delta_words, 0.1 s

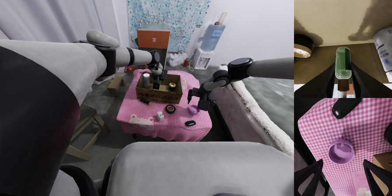R 288 399 333, 0 100 1, -91 0 40, 83. L 93 382 574, 15 83 54, -96 -1 28, 30. Base. Camera 461, -1 72 70, 100 1 0

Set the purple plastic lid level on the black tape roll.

R right 5 down 20 near 1 tipaway 0 open 1 L left 4 down 11 away 8 ccw 1 close 30 B500500500
